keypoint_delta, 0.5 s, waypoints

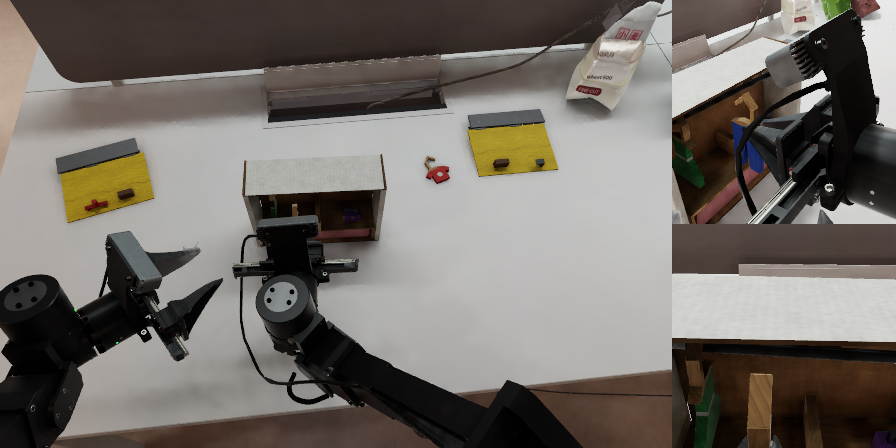R -62 625 356, -5 16 99, 100 2 5, 7. L -171 558 254, 76 18 62, 63 0 -77, 50. Camera 756, 0 87 50, 100 0 0

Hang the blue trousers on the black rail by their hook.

R497505532507511499494510498 L500500500503500496497500503
